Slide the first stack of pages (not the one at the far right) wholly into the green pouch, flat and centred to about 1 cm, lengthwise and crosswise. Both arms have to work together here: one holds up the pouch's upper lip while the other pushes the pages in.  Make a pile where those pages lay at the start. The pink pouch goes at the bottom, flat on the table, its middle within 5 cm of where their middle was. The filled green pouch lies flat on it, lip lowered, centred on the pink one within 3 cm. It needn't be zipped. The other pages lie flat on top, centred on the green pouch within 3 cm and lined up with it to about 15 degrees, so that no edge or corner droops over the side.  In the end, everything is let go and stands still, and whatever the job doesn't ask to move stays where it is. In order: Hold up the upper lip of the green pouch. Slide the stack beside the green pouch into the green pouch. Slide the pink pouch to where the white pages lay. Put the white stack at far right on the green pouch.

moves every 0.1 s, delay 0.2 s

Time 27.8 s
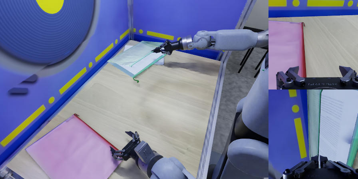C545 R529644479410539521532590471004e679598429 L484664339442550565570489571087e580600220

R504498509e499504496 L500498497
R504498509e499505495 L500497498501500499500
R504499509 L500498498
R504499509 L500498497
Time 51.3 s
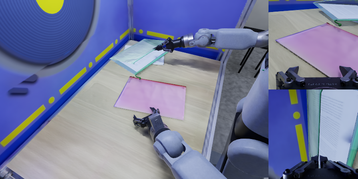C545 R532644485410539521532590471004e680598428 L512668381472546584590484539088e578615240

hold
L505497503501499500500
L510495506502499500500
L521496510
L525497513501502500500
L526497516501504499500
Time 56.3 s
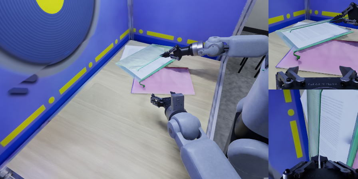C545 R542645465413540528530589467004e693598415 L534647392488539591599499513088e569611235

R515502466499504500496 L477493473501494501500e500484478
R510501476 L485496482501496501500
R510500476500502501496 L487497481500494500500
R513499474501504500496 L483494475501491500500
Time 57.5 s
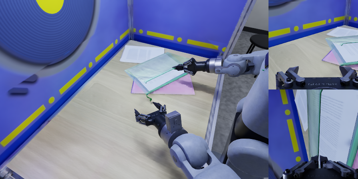C545 R557645437418539542525590464004e706595393 L512639366460535585590500543088e578599219

R510505477 L487495479501493500500
R508504482499502500496 L489497482501494500500
R506503486e503499483 L492499486500495500500
R504505488500501501496e502500485 L497500493
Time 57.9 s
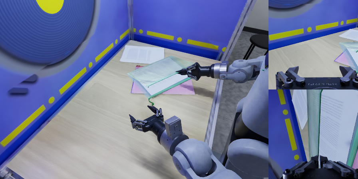C545 R561646429419539544523590463004e709594388 L506637358451534580586500552088e582596216

R504507492
R504509494
R503508494 L502501500
R503507494501501500496 L502501500
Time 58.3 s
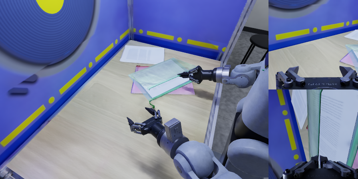C545 R562648425420538546522590463004e709593383 L504637356448534579584501555088e584595215

R503507494
R503508494 L501502499
R502505497
R501504498
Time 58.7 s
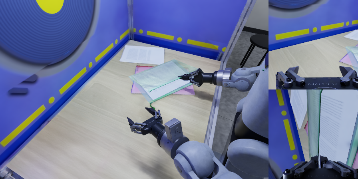C545 R563650424420538547521591464004e709594381 L504637356449534579584500555088e584595215

hold
hold
hold
hold
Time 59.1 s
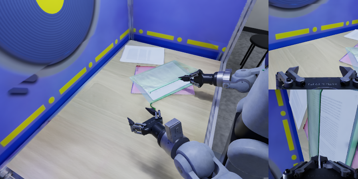C545 R563651423420538547522591463004e709594380 L505637355449534579584500555088e584595215

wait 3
R501502499503500502524
R502505499505500504524
R504516497501500500519
R504522498497500497506
R502520499496500497500
R501520499496501497500
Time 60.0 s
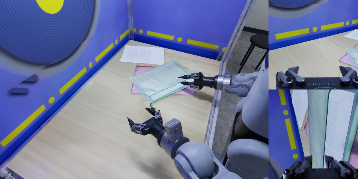C545 R564654422419535548520592466027e709594379 L505637355449534579584500555088e584595215

R511513489497501498500
R522507479
R523506478
R516492488
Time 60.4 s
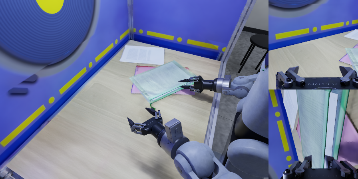C545 R567660420420538547521590463028e709594378 L504637355449534579584500555088e584595215

R512478496e513480494
R511471500e514478495
R512472500
R498483510506495498500
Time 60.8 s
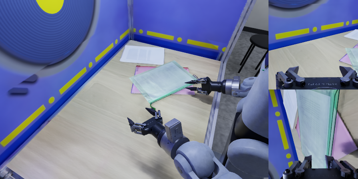C545 R574654415421539547522590462028e714587376 L504637355449534579584500555088e584595215

R485494521512490495500
R479498528516489494500
R479499527516489494500
R479500527515489493500
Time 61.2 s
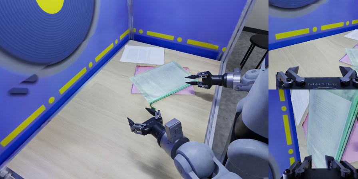C545 R570650421418537543531593478028e715585384 L504637355449534579584500555088e584595215

R478499528515489493500e487509532
R478499528515489494500e486508530
R480500528515490494500
R480500528515490494500
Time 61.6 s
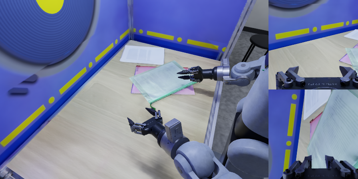C545 R562650429415537537540592500028e710588396 L504637355449534579584500555088e584595215

R479500527515489494500
R479502527515489493500
R479502528515490493500
R479502527515490494500
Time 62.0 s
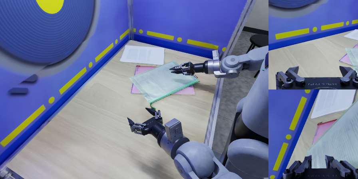C545 R553650440413538531546584530028e703590411 L504637355449534579584500555088e584595215

R479503527515489494500
R480505528515489493500
R479504529515490494500e479503521
R479504528515490494500e478505518
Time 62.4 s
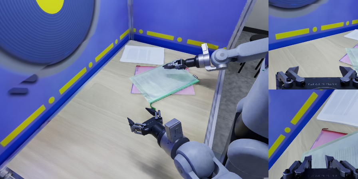C545 R545651449412539525547572551028e696590421 L504637355449534579584500555088e584595215

R479505528515490494500
R479505529515490494500
R480506529515490493500
R480506529515490493500
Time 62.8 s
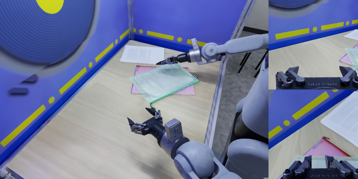C545 R535654460412543519541552575028e686592430 L504637355449534579584500555088e584595215

R479506530515490494500
R479507530514490494500
R479508529514490494500
R480506526513491495500
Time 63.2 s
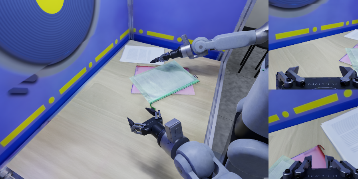C545 R528657469413547515533533588028e677592437 L504637355449534579584500555088e584595215

R484506523511493495500
R487504519509494496500
R493502511505497498500
R494502509504498499500
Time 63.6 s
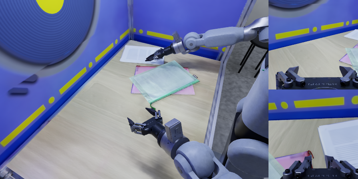C545 R520660479415552512521512597028e666592442 L504637355449534579584500555088e584595215

R494503508504497498500
R493501509504497498500
R494501509504498499500
R495502507503498499500
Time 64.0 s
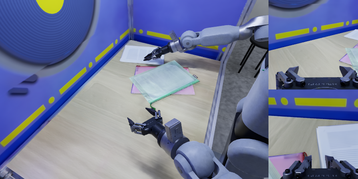C545 R517660482416553512517506598028e662592443 L504637355449534579584500555088e584595215

R495502506503498499500
R495500508503498499500
R496501506503498499500
R498500504
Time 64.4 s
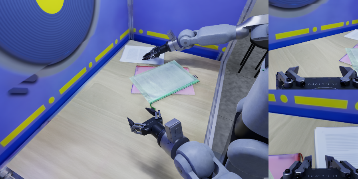C545 R516661484417554511515502599028e659592444 L504637355449534579584500555088e584595215

hold
hold
hold
R499506501
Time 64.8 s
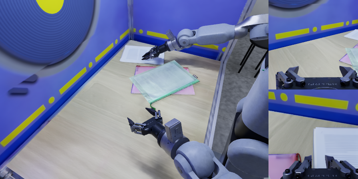C545 R515662485417554511513500599028e657592445 L504637355449534579584500555088e584595215

R499514501
R500519501
R501519501
R501514502
R501511501
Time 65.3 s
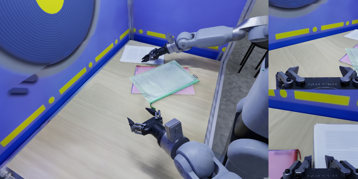C545 R515667485417554511513500599028e656594444 L504637355449534579584500555088e584595215

R500505501500501500472
R500503500500501499472
R501503499499500499483
R500503499499500500492
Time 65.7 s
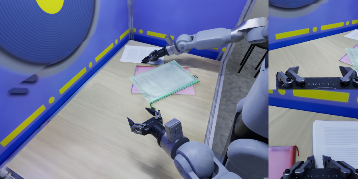C545 R514670486417554512514499599009e654595443 L504637355449534579584500555088e584595215

R500498500500500500492
R501494500500500499492
R497492504
R492492510
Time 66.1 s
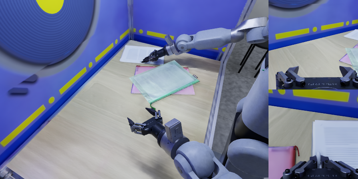C545 R514669485417555511514500599009e654595443 L504637355449534579584500555088e584595215

R494478510
R499466507
R499455509
R498454509
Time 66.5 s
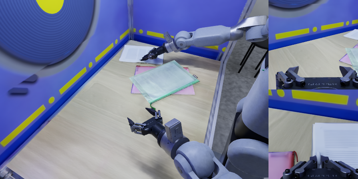C545 R513663487418556511514501599009e654592445 L504637355449534579584500555088e584595215

R499455508
R499456507e508490505
R499471506e504495502
R498487502
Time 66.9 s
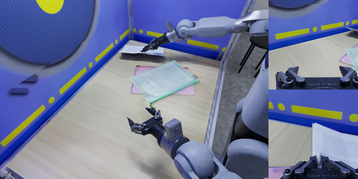C545 R513646490418556511514500599009e657588448 L504637355449534579584500555088e584595215

hold
hold
R508498487500496501492
R515496474500492501492
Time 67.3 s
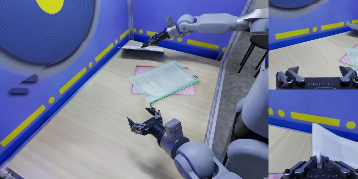C545 R513643490417555512514500599009e659586448 L504637355449534579584500555088e584595215

R519497469500490500492
R512496479500493500492
R512497479500494500492
R515496472500491500492
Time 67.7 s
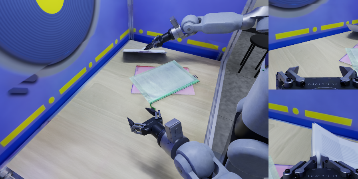C545 R519642480416554502502500600009e665582449 L504637355449534579584500555088e584595215

R518496468500490500492
R513497480501494500492
R513499478500493500492
R516498472500491500492
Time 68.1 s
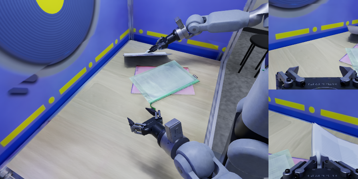C545 R524641470416554493492500600009e670578449 L504637355449534579584500555088e584595215

R519499468500490499492
R513500477500493499492
R513501479500494500492
R518502473500492500492
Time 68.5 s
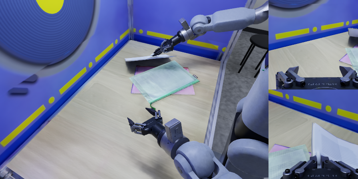C545 R530640459418555483480500598009e676573449 L504637355449534579584500555088e584595215

R522505468500491500492
R514503479500494500492
R515507479500495499492
R518507475501495500492
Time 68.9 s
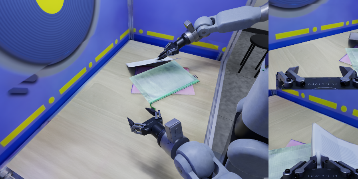C545 R537641448420554474469500595009e680569449 L504637355449534579584500555088e584595215

R522511470500494499492
R515508479500495499492e508497497
R515509481500495500492e507499497
R517510477500495501492
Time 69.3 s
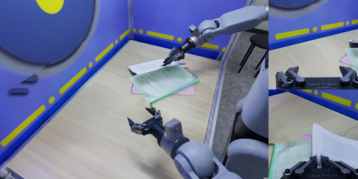C545 R544645439423555468462500593009e683565449 L504637355449534579584500555088e584595215

R521515471499494499492
R514510481499496499492
R513513483500497500492
R514518482501497500492
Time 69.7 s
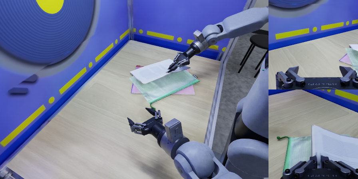C545 R550649430425554463456501590009e685564448 L504637355449534579584500555088e584595215

R516521479499497499492
R508511487
R506510492
R506511492500499500492
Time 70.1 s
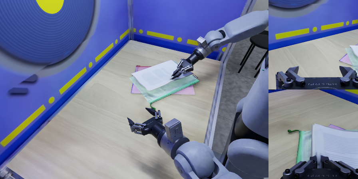C545 R555655423426554460453501588009e686565447 L504637355449534579584500555088e584595215

R507512490
R505510493500499500492
R504508495
R504507496
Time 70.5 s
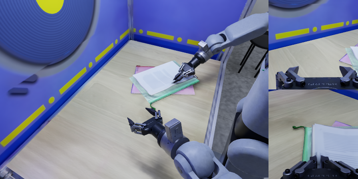C545 R557658420427554459451500587009e686566447 L504637355449534579584500555088e584595215

R503506496
R503506496500499500492
R503506496
R503505498
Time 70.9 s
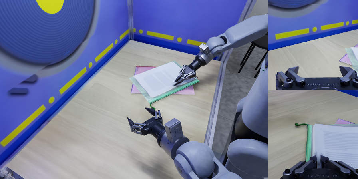C545 R558661418427554459451500587009e686567446 L504637355449534579584500555088e584595215

R502503499
hold
hold
hold
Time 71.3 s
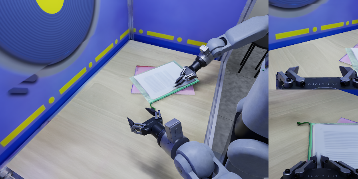C545 R559662417427554458450500587009e686567446 L504637355449534579584500555088e584595215

R500502501500500500520
R501502501500500500520
R506483503500500500528
R511464506500500500516
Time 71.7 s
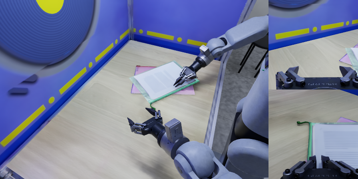C545 R559662417427554458450500587024e687564447 L504637355449534579584500555088e584595215

R512454509501499500509
R513454507
R509473504
R503492500
